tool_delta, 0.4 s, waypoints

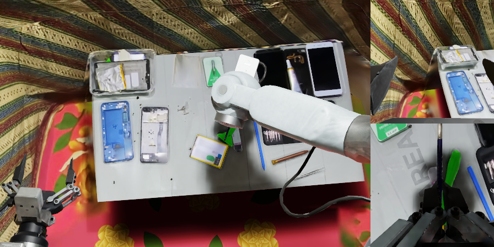R 126 1144 405, 9 96 26, 95 -1 -32, 5. L -280 959 232, 4 27 96, 100 2 -5, 92. Camera 1209, 0 95 30, 100 0 0

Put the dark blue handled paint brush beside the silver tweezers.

R463611492484498558495
